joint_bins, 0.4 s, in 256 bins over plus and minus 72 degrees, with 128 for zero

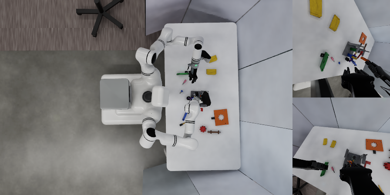R joints 70 94 -138 -95 52 71 73, 374 8 176, 35 26 -90, 30 -94 -15, 12. L joints -29 -92 93 76 -84 -89 -38, 324 126 166, -1 -65 -76, 39 -70 59, 21. Camera -17 -50 2007, 0 3 -100, 100 -2 0

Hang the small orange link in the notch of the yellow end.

148 148 129 176 138 142 138 0 147 121 121 132 128 139 198 92
